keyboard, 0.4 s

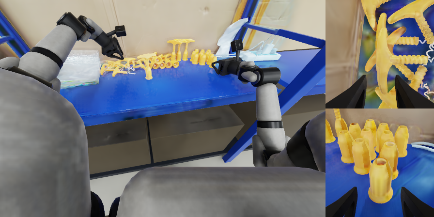R 285 260 590, -38 22 90, 92 0 39, 48. L -216 229 618, 45 80 41, 22 35 -91, 32. Base. Camera 287, 0 71 71, 100 0 0

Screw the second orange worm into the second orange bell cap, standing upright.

R> a3 w10 l1 L> d2 f6 w2 x1
